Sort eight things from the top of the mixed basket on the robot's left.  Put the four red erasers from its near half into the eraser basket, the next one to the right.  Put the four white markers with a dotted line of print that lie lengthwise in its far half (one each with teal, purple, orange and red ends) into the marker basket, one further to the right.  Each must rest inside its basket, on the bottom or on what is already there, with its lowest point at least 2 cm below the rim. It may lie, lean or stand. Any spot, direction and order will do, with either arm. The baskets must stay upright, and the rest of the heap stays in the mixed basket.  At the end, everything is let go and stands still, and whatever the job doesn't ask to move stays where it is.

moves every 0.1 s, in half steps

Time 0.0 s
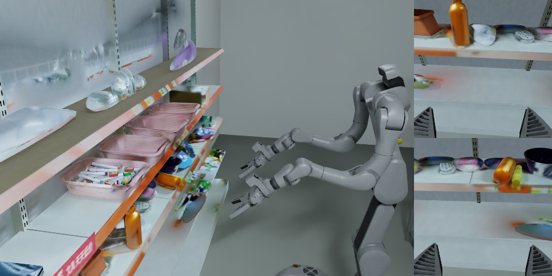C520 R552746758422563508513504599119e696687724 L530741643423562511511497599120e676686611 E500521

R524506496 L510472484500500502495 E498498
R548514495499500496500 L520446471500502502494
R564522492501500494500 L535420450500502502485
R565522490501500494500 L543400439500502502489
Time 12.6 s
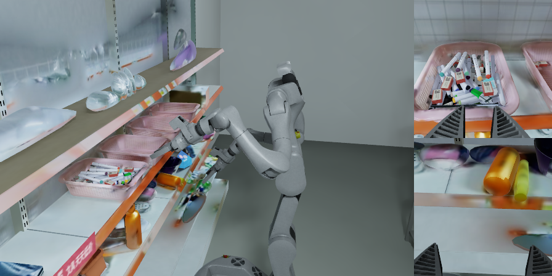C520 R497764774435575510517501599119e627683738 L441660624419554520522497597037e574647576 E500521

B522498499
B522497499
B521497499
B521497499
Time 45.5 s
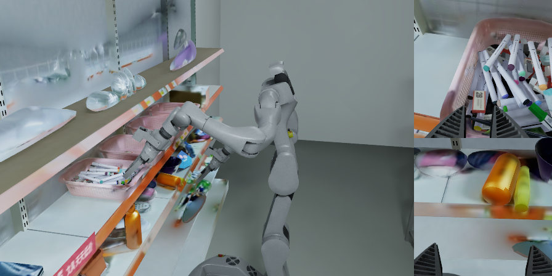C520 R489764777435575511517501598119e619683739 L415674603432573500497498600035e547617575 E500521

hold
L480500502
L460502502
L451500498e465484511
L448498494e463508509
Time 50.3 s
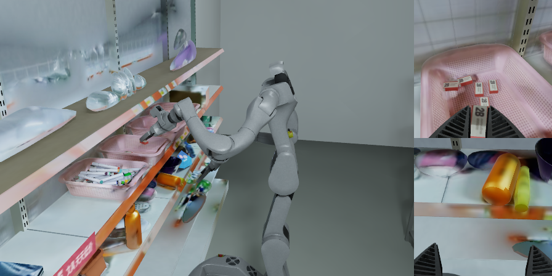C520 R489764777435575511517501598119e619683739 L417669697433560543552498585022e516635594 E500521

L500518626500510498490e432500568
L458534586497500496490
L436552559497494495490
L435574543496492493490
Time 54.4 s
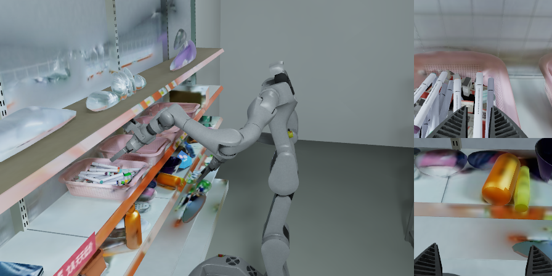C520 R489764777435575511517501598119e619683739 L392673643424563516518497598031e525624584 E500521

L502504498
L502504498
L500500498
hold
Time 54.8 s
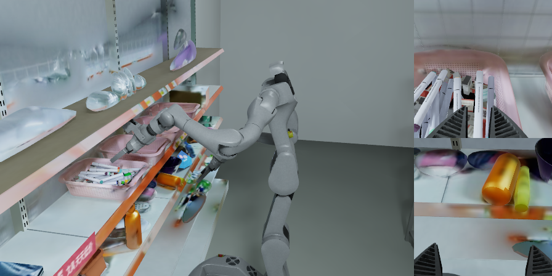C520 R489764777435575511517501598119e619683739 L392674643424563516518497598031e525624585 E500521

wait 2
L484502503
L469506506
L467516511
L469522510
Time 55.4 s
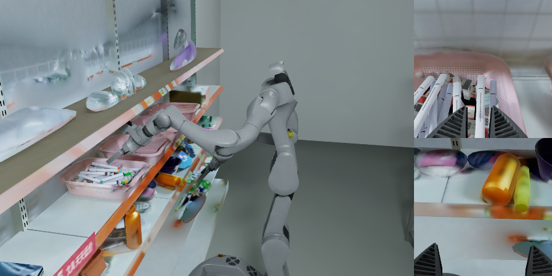C520 R489764777435575511517501598119e619683739 L387676643424563515518498598031e521625587 E500521

L475524509
L479518508
L485514507
L487516507
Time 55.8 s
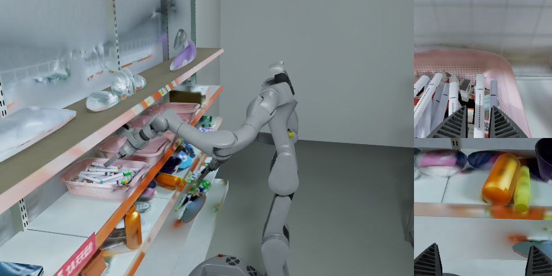C520 R489764777435575511517501598119e619683739 L383681644424563516518498598031e519627589 E500521

L491512504
L493506504
L495502503500500500494
L496500503500500500494
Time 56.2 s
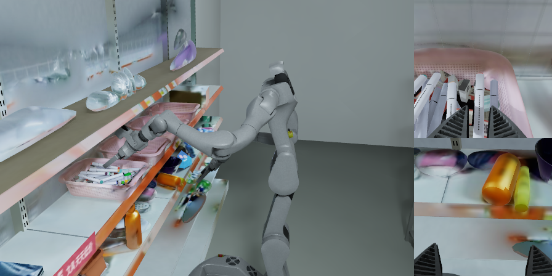C520 R489764777435575511517501598119e619683739 L382682645424563516518497598026e518628590 E500521

L498500502500500500473
L500502502500500500477
L500502500500500500490
L500502500500500500490
L500502500500500500490
L513478502
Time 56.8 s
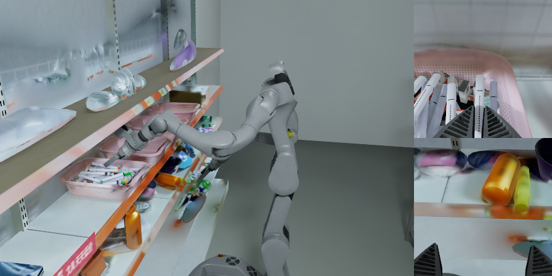C520 R489764777435575511517501598119e619683739 L382681645424563516518497598011e518627589 E500521

L527454503
L554458514500504500490
L576480526498506500490
L583500528498506500490
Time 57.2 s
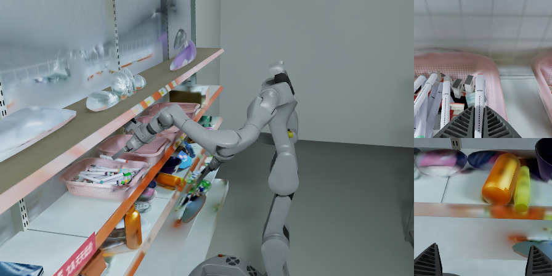C520 R489764777435575511517501598119e619683739 L393673649424563518521497598011e524626585 E500521

L579504527500506500490
L574500524500506500490e545508479
L570496525498506500490e538512484
L565494530500506498490
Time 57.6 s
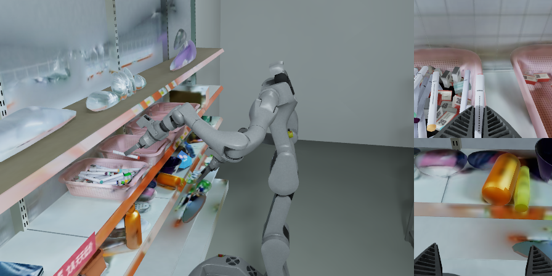C520 R489764777435575511517501598119e619683739 L407671654424561521524498597011e532626581 E500521

L557478530500506498490
L529480515
L509492504
hold
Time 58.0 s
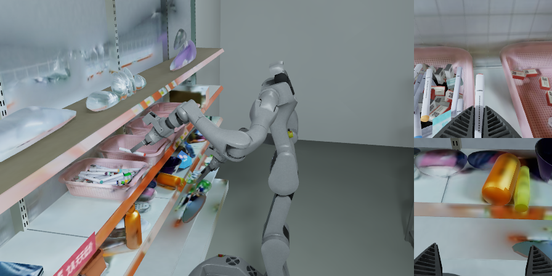C520 R489764777435575511517501598119e619683739 L412668657425562522526498596011e533624580 E500521

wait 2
L503486534502514502490
L505474568500526502490
L513482597500538502490
L519484617501546506490
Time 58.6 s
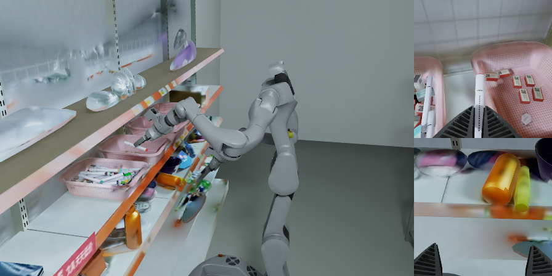C520 R489764777435575511517501598119e619683739 L414666673430561538546498589011e529625583 E500521

L531504628503546504490
L537510637502544502490
L534500642502534502490
L528488643503526504490
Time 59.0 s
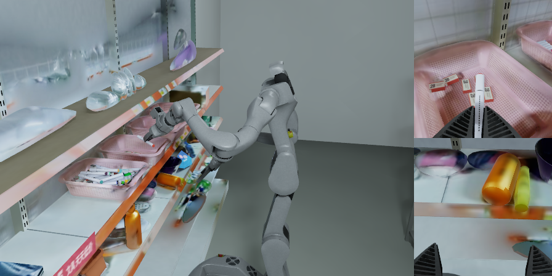C520 R489764777435575511517501598119e619683739 L422669700443560556569497572011e519630590 E500521

L526484644503520504490e428508561
L529484645501518504490e428504569
L525474646503512504490
L527480648503508504490
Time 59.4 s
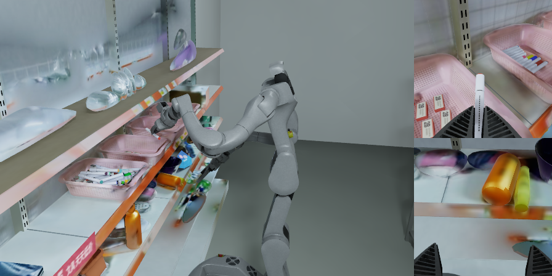C520 R489764777435575511517501598119e619683739 L427669728448560561576498566011e506633604 E500521

L534488650502508502490
L538488651502508500490e441494605
L538488650502506500490e448484608
L527478650502504502490
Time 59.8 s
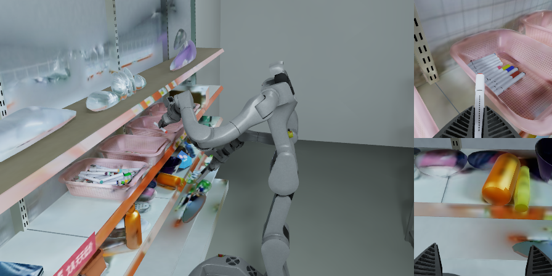C520 R489764777435575511517501598119e619683739 L434670757451560563578498563011e495633626 E500521

L534480652502506502490
L534482650502506502490
L533486644502506502490
L532486640
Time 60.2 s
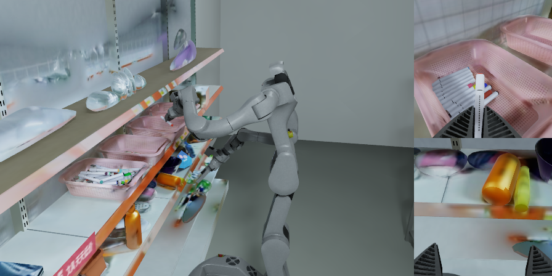C520 R489764777435575511517501598119e619683739 L440669785453560565580498560011e491631649 E500521

L528488613
L524490589502504502490
L511494547
L503494518
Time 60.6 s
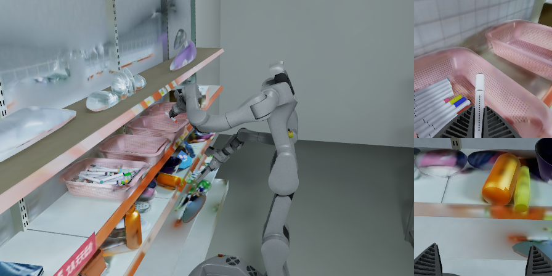C520 R489764777435575511517501598119e619683739 L444668800454559567581497558011e492627661 E500521

L496496503
hold
hold
hold
hold
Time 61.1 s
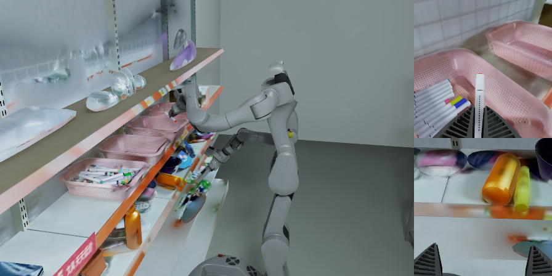C520 R489764777435575511517501598119e619683739 L444668800454559567581498558011e492626662 E500521

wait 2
L484514509495496497490
L467528519491494494490
L461544528488492492490
L461558530488490492490
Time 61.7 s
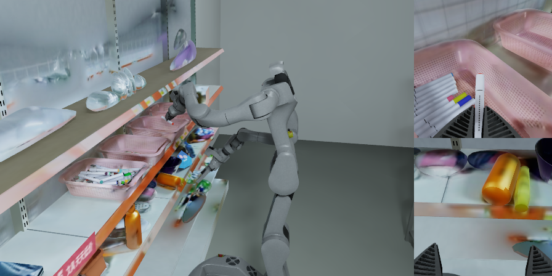C520 R489764777435575511517501598119e619683739 L437676803454565560578498562011e494621671 E500521

L469566529490490492490
L474568525490492492490
L482562524493496495490
L488552523
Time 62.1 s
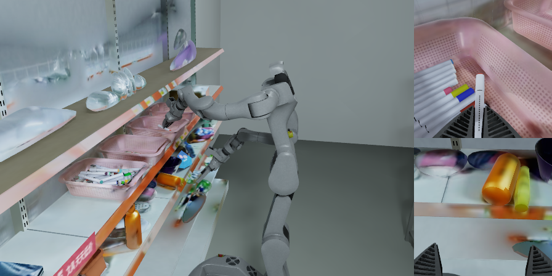C520 R489764777435575511517501598119e619683739 L432690808454570554575499566011e499615684 E500521

L495532515
L497514507
L499504504500498500515
L500500502500498500515
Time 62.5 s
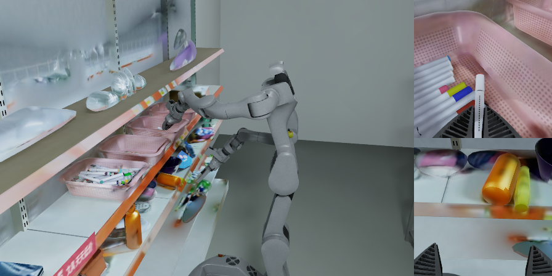C520 R489764777435575511517501598119e619683739 L431693809454571554575498566017e502614688 E500521

L500498500500500500513
hold
hold
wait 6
L509474492
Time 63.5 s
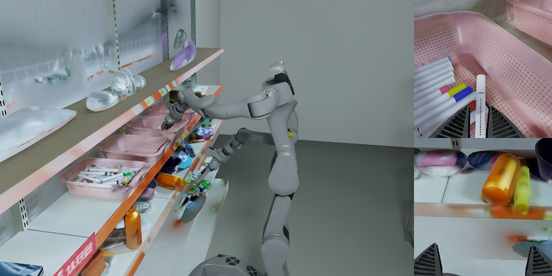C520 R489764777435575511517501598119e619683739 L432692809454570554575499566024e501615686 E500521

L517448482502500502500
L524440477507504505500
L527446472509506506500
L527446460512506508500
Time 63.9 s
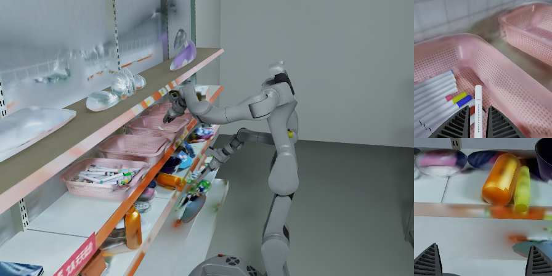C520 R489764777435575511517501598119e619683739 L436678805452565559577498564024e495621673 E500521

L527444452512506508500
L514470416509502506500
L504492387507496505500
L487510364502492502500
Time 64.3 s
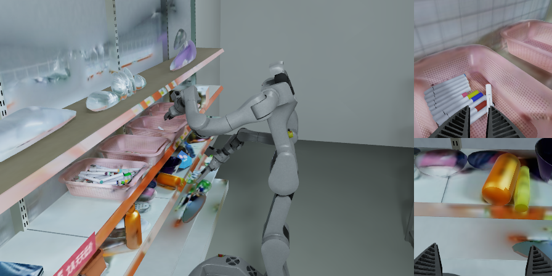C520 R489764777435575511517501598119e619683739 L438669788449558564577498564024e492631653 E500521

L478512360500490498500
L469514355498488498500e518540395
L472514357498488498500e524532395
L480520357497490496500
